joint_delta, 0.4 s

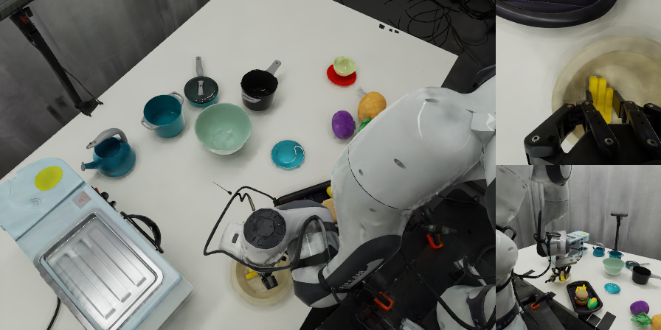R joints 16 33 13 -137 -33 167 -16, 386 268 15, 0 0 -100, -97 26 0, 32. Camera 287 389 890, 35 -29 -89, -64 -77 0

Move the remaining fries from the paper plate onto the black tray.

R367399591441553448388468
